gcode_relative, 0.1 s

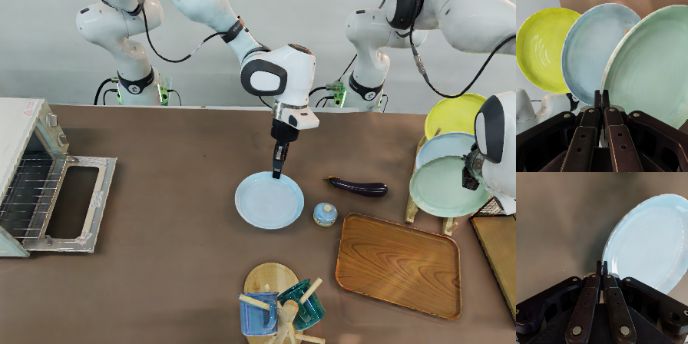R 440 60 48, 41 -10 -91, 87 -24 42, 3. L 523 488 236, -66 26 -70, 65 -26 -71, 3. Camera 1045 -51 890, -59 6 -81, 2 100 6

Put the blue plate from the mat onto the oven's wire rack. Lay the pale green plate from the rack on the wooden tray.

T1 G91 G1 X0.0 Y0.0 Z0.0 A0.0 B0.0 C0.0 S0.0
T2 G91 G1 X0.4 Y0.5 Z0.8 A0.0 B0.0 C0.0 S0.0
